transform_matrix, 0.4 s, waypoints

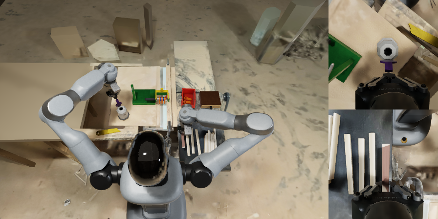R 311 -193 73, 4 0 -100, 0 100 0, 17. L 536 270 179, 8 6 -100, -59 81 0, 0. Camera -161 -40 1215, 51 -2 -86, -2 -100 2
right matrix: -0.999 -0.004 0.035 0.311 -0.004 1.000 -0.003 -0.193 -0.035 -0.003 -0.999 0.073; gripper: 0.017
left matrix: -0.805 -0.588 0.078 0.536 -0.585 0.809 0.057 0.270 -0.096 0.000 -0.995 0.179; gripper: 0.000

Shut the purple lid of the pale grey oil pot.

right matrix: -0.999 -0.006 0.048 0.346 -0.006 1.000 -0.005 -0.169 -0.048 -0.006 -0.999 0.101; gripper: 0.000
left matrix: -0.809 -0.584 0.075 0.492 -0.581 0.812 0.051 0.238 -0.091 -0.002 -0.996 0.158
